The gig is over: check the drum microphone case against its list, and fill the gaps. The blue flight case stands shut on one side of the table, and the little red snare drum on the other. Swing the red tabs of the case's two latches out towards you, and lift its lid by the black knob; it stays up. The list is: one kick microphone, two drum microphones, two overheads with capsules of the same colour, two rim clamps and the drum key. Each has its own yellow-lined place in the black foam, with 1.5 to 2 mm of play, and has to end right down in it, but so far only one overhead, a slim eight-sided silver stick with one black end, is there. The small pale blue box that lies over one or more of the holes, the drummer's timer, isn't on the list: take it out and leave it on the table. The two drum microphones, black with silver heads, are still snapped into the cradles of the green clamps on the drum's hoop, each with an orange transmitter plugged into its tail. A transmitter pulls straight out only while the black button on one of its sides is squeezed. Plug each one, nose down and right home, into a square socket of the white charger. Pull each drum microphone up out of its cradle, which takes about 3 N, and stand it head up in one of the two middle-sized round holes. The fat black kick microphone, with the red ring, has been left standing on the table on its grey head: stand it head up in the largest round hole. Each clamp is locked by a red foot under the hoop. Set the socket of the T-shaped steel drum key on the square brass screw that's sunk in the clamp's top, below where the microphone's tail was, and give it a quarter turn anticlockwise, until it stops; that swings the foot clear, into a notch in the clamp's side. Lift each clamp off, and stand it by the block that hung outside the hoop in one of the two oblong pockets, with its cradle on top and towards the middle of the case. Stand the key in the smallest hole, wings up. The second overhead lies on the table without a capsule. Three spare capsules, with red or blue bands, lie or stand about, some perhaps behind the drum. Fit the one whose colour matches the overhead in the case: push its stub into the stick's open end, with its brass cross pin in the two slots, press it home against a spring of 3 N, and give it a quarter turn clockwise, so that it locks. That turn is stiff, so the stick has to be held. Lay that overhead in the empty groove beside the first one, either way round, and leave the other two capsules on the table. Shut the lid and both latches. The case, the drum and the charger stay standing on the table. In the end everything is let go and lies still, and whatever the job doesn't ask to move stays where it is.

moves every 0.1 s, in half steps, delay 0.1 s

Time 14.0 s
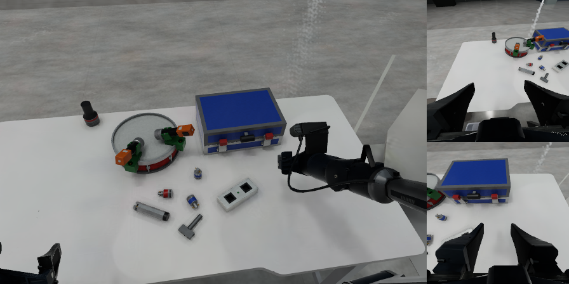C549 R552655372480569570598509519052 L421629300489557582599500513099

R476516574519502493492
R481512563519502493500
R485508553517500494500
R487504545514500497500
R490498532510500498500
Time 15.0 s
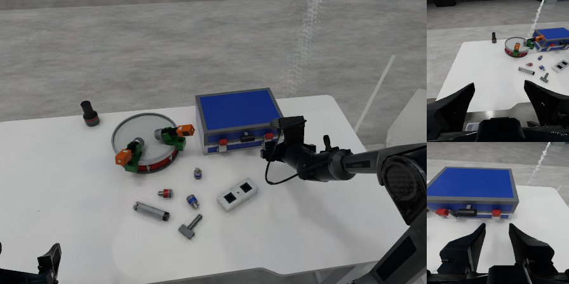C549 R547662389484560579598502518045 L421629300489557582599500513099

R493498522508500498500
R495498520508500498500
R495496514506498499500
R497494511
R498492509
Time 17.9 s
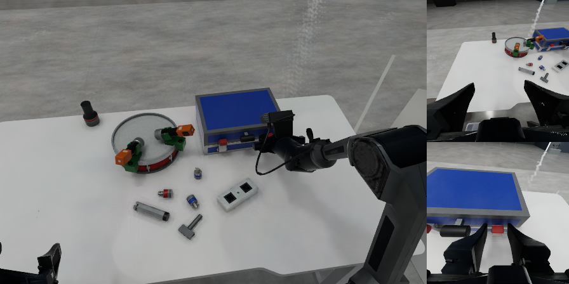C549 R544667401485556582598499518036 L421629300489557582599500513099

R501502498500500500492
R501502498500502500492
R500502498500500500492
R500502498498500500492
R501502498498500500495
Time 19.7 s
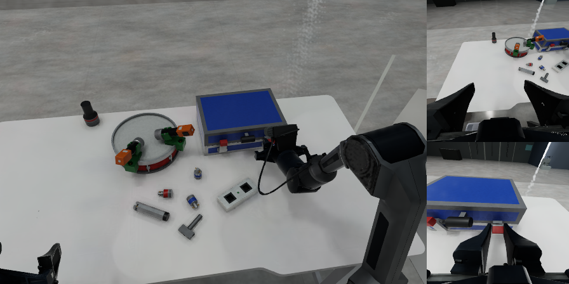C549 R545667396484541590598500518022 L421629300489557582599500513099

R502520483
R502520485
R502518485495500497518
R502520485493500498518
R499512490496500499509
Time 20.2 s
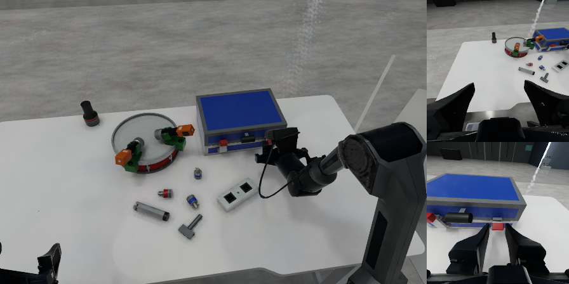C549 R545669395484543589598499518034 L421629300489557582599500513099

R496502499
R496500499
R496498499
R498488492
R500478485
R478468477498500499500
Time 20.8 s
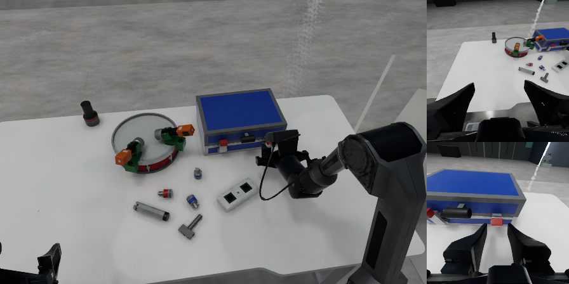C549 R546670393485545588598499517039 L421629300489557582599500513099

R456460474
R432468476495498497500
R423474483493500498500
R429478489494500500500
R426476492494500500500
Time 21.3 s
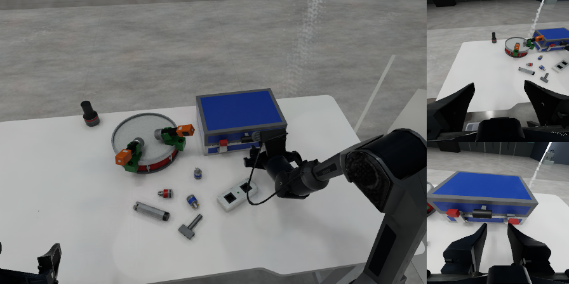C549 R535666388485549586598498518039 L421629300489557582599500513099

R423476491494500500500
R428476494494500500500
R436480494
R445484494496498499500
R453488495496498499500
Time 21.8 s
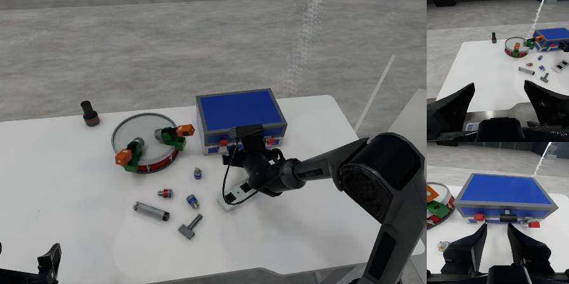C549 R522663386486553584599499517039 L421629300489557582599500513099

R460492496
R467494498496498501500
R471494499
R477492500
R478494504
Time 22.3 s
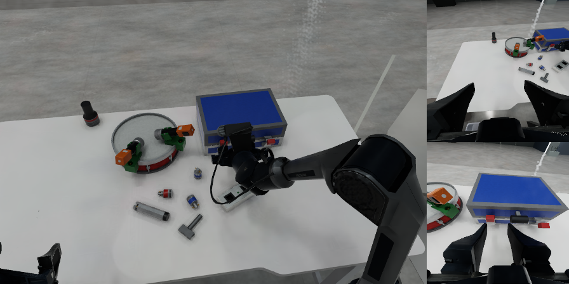C549 R515662385486555582599499517039 L421629300489557582599500513099

R477496506500498500500
R475498508
R479498507
R485496506
R489496505
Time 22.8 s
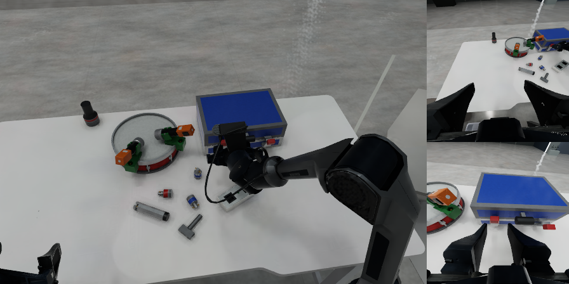C549 R513662386487556582599499517039 L421629300489557582599500513099

R488494503
R490494502
R490492502
R490492502
R492494502
R494496501
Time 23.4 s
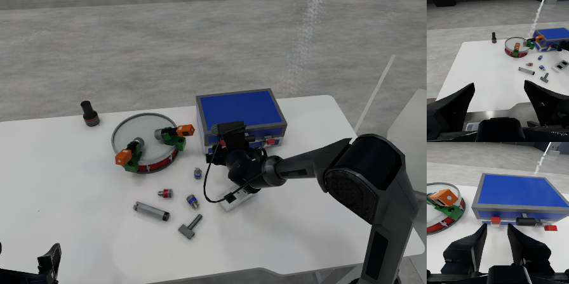C549 R512662386486556582598499517039 L421629300489557582599500513099

hold
hold
hold
hold
R501508512
R500514525498502500500
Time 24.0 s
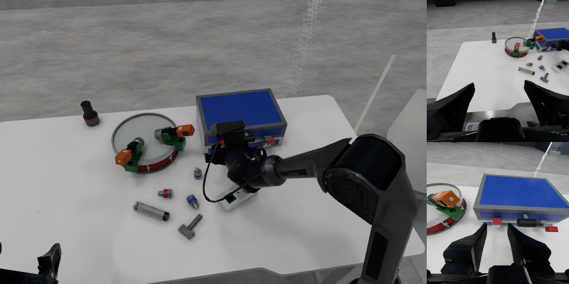C549 R511662387486555582598499518039 L421629300489557582599500513099

R497522536
R499524544
R499522537
R501516529
R503508518
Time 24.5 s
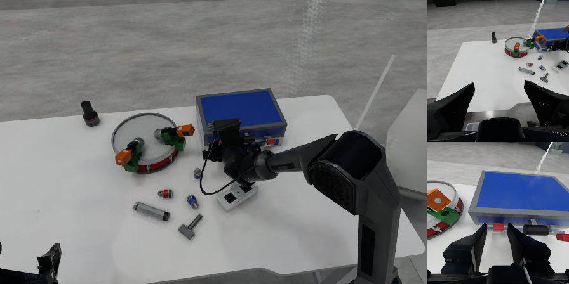C549 R510667393486557581598498518039 L421629300489557582599500513099

R502502510
R504498507
R503498505
R503498505
R505498505
R505498503500500500495
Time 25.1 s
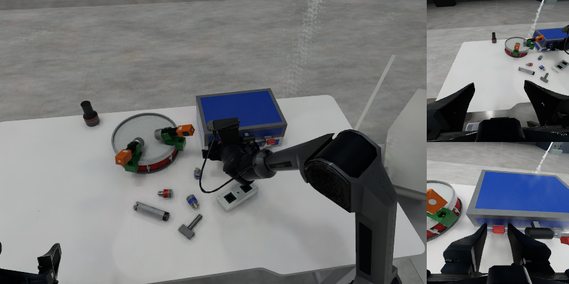C549 R509667394486556581598499518039 L421629300489557582599500513099

R502498501500500500495
R502498501502500500492
R500498502502500500492
R500498502502500500492
R502498501502500500492
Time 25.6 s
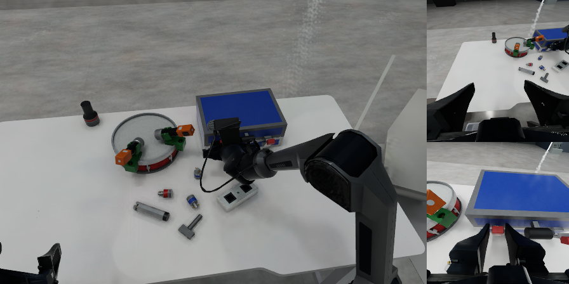C549 R510668394485557581598499518027 L421629300489557582599500513099

R502498501502500500493
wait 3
R502498501500500498507
R501500496502500500500
R501500489504500499500
R503504479509500502500
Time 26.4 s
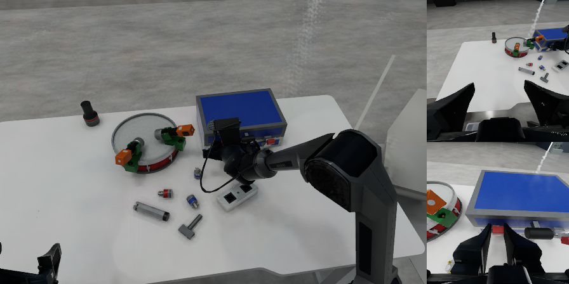C549 R510668394485556582598500518022 L421629300489557582599500513099

R505506472513500501500
R508512467517502502500
R506518466517500502500
R504520468513500503500
R503522470509500502500
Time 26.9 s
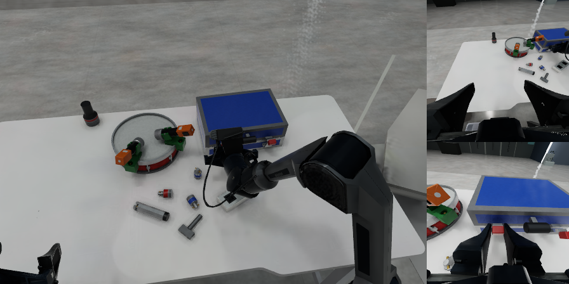C549 R511668391485546588598499518022 L421629300489557582599500513099

R502522475
R501522479
R501522479493498498500
R501522479491498498500
R501522481491498496517
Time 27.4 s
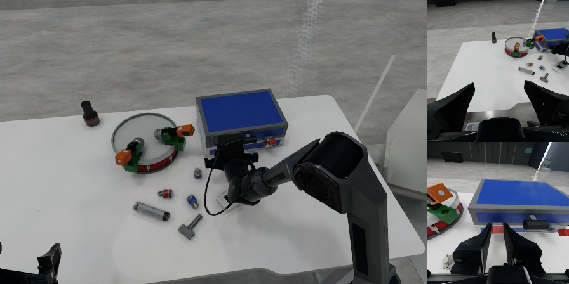C549 R511668390484540590599500517022 L421629300489557582599500513099

R501522481493498496517
R499514488494500500510
R499504496
hold
hold
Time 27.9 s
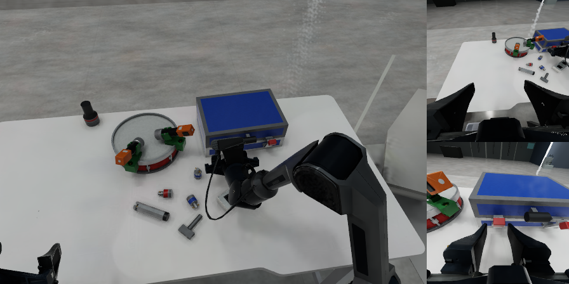C549 R511671388484544588598499518039 L421629300489557582599500513099

R500492498
R500486494
R514474490504500499507
R528464489506500500507
R547462496513502501515
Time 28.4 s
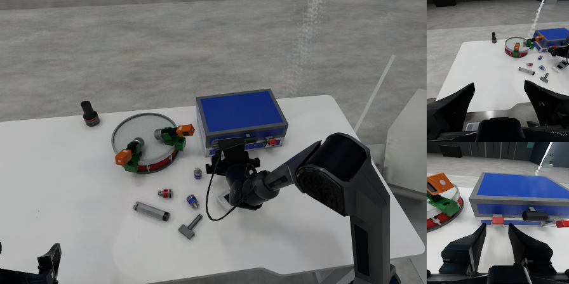C549 R512669386485545588598499518044 L421629300489557582599500513099

R554462503517502502513
R552466509517502504506
R544468511517500504508
R536472511516500504507
R532474510514500505500
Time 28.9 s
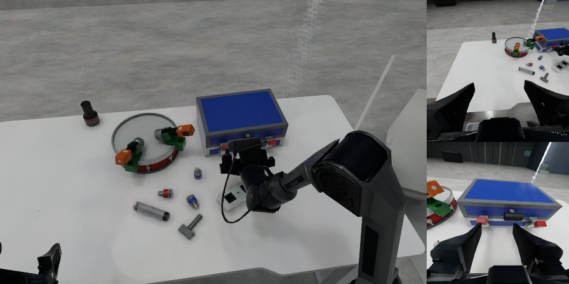C549 R522666386485539591598497518063 L421629300489557582599500513099

R527476510512500505500
R523478509512500505500
R517480508511500503500
R516480506511500503500
R518482506509500504500
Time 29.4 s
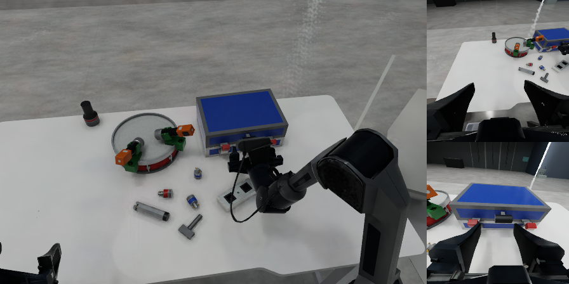C549 R526664387484534593598497518064 L421629300489557582599500513099

R520482507509500504500
R514484507507500504500
R508482506507500504500
R503484505507500502500
R503484503505500503500
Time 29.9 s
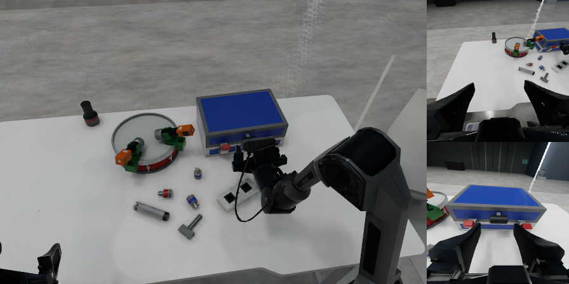C549 R529663387484532593598498518064 L421629300489557582599500513099

R503486503
R503486503
R503490503
R500494502
hold
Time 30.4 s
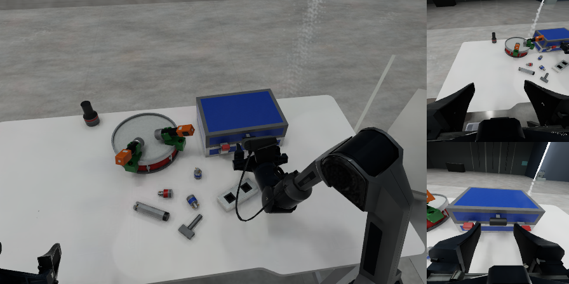C549 R529662387484530594598498518064 L421629300489557582599500513099

hold
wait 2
R495484497502500501500
R489468497
R470452489498500500495
R454448483489502499495
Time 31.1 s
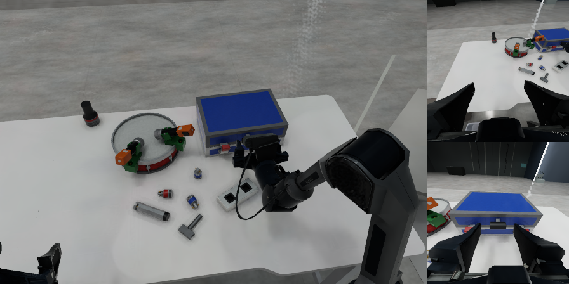C549 R528657387483528595598500517062 L421629300489557582599500513099

R439470479476500496492
R438494475467498494492
R453510479472496495492
R463526483474494496492
R468532488476496496493
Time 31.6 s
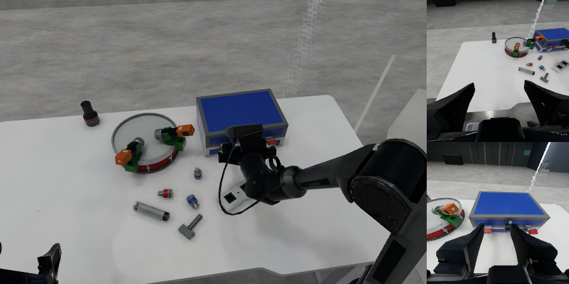C549 R518653383484542589598501517048 L421629300489557582599500513099

R470532489478494495500
R473534490480494495500
R475530492484494496500
R480528493489496497500
R482526494491496496500
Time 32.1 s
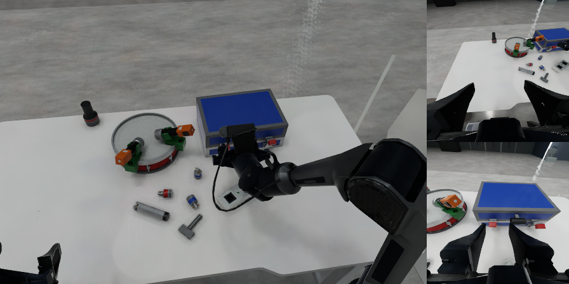C549 R515657382484550585598501518044 L421629300489557582599500513099

R482528494491496496500
R482528494491496496500
R482526494489496497500
R484520496491496498500
R486514495494496500500
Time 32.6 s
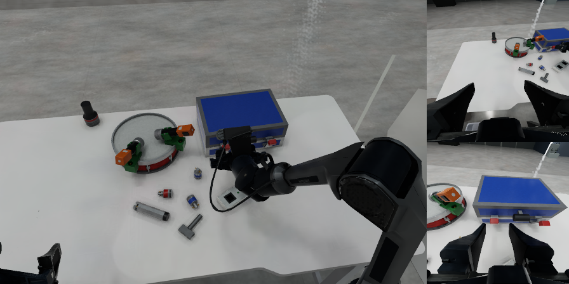C549 R514660382485554583598500518044 L421629300489557582599500513099

R489510497
R489510497
R489510497
R489510497
R491508496
R491504498
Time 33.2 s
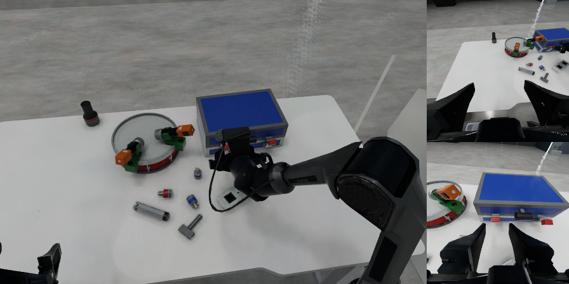C549 R514662381484556582598500519044 L421629300489557582599500513099

R496502499
hold
hold
hold
R500504506
R500508515
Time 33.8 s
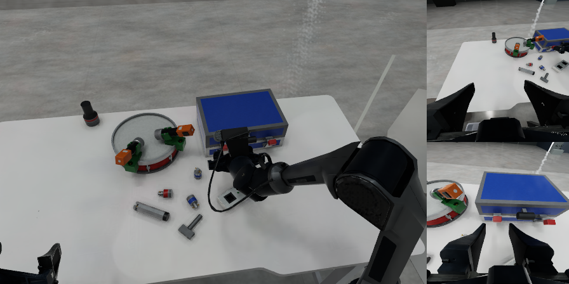C549 R513662381484556581598500520044 L421629300489557582599500513099

R499514527500500498495
R497520538500500500495
R498520542
R498520540
R499514529
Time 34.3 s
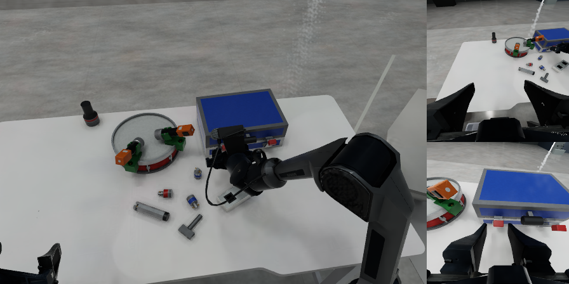C549 R511666386484557581598499521040 L421629300489557582599500513099

R500510523
R502504514
R504500509
R505500505
R505498505
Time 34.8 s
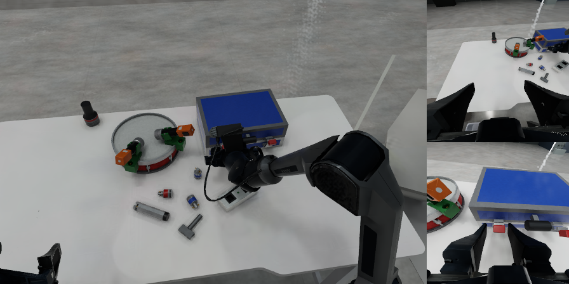C549 R511668389483557581598499521040 L421629300489557582599500513099

R505498505
R505498505
R505500503502502500495
R502500501502500500495
R500498502502500500492
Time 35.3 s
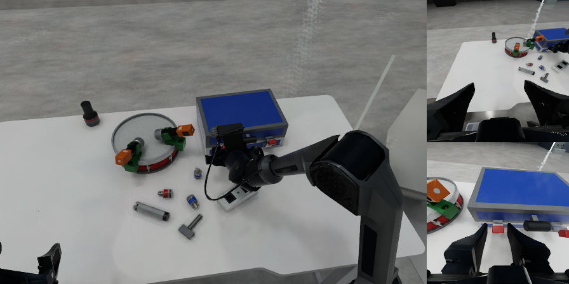C549 R511668390483557581598500520036 L421629300489557582599500513099

R502498501502500500492
R502500501500502500492
R502500501500502500492
R502500500500500498493
hold
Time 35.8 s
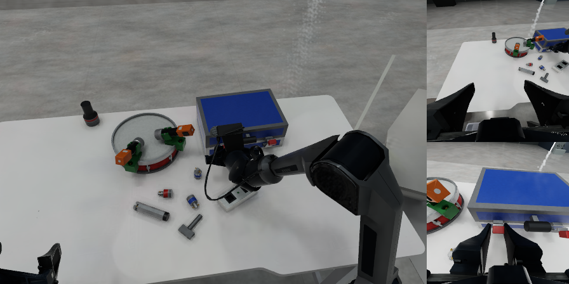C549 R511668390483556581598500521023 L421629300489557582599500513099

hold
hold
hold
R500500494506500500500
R501502489511500501500
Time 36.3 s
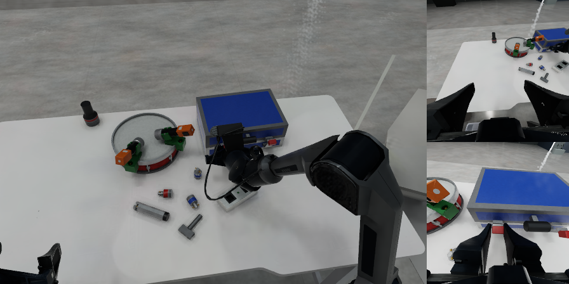C549 R511668390484556581598499520022 L421629300489557582599500513099

R503508481517500504500
R506512474522500505500
R506514474519500503500
R504514476513498503500
R504514483
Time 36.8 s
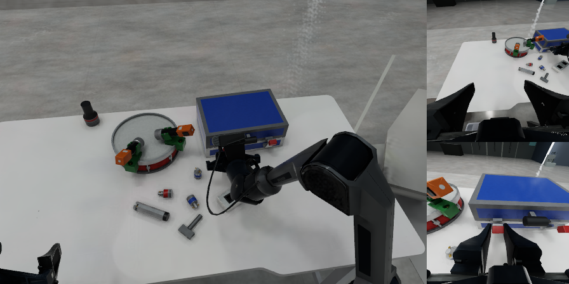C549 R512669388483545588598499519022 L421629300489557582599500513099

R502512485
R501512487
R501512487
R501512487498498499517
R501512487498498499517
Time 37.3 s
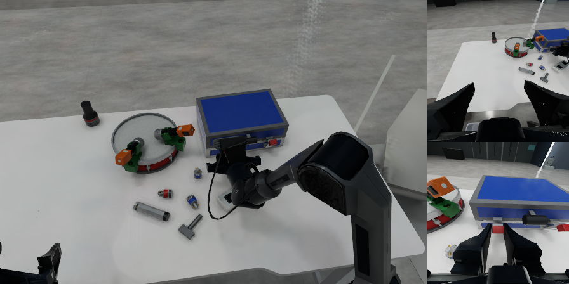C549 R512670387483543588598499520029 L421629300489557582599500513099

R500506492498500500510
hold
R497496503
R499496502
R499496502
R500492498
R500486494
R514474490502500501507
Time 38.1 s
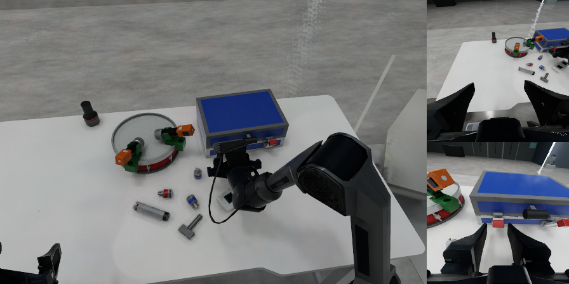C549 R512671385483545588598499520039 L421629300489557582599500513099

R528466489504500501507
R548464496506502500515
R554466503510500499512
R551472507511500501506
R543478507509500502508
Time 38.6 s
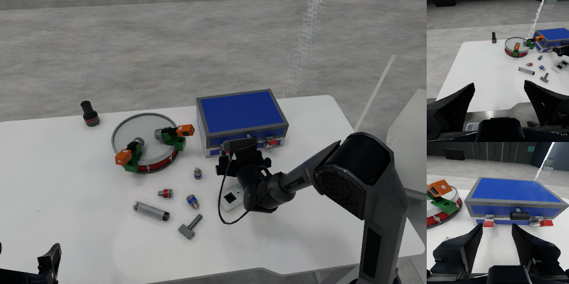C549 R520665384483541590598498520057 L421629300489557582599500513099

R537482507507500502508
R533484508507500502500
R529486507507500502500
R524486506506498500500
R519488503
